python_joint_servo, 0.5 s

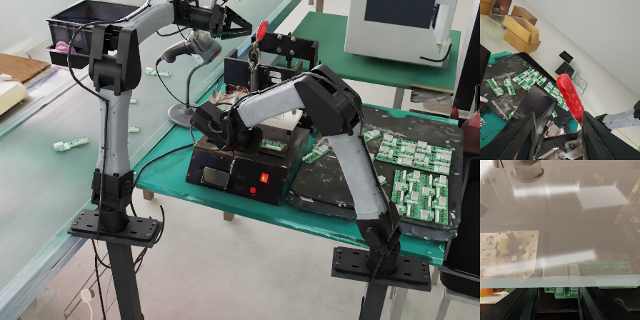R joints 67 119 83 -34 58 66, 300 39 108, 85 -15 -50, -18 -98 0, 38. L joints -10 105 106 -35 72 -2, 402 75 367, 8 -98 -17, -80 -17 57, 43. Camera -876 -176 883, 80 17 -58, 21 -98 0
right.servo_j([1.178, 2.069, 1.454, -0.600, 1.015, 1.156])
right.gripper.move(0.038)
left.servo_j([-0.182, 1.833, 1.843, -0.607, 1.251, -0.043])
left.gripper.move(0.043)

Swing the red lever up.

right.servo_j([1.288, 2.011, 1.453, -0.842, 1.029, 1.354])
left.gripper.move(0.044)
